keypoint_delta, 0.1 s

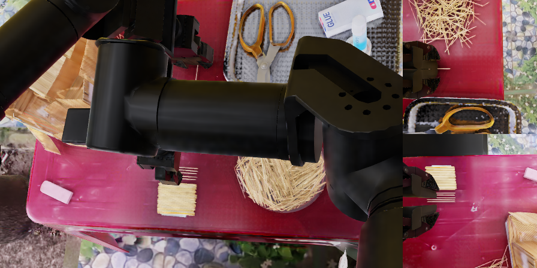R -269 828 208, -16 99 2, 12 0 99, 13. L -243 857 404, 1 99 12, 99 0 -12, 1. Camera 875, -25 93 28, 96 26 0

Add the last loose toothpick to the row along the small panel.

R530483499500499495501499504 L498491492498500498508501499
